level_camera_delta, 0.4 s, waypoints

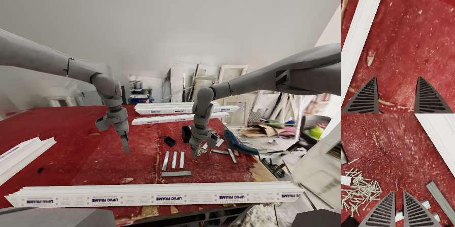R 150 536 396, 0 100 1, -55 0 -83, 15. L -262 443 402, 0 100 0, -41 0 91, 91. Base. Camera 595, 0 49 87, 100 0 0

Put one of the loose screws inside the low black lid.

R509504496499488500499 L500500500500500500501 B500500500
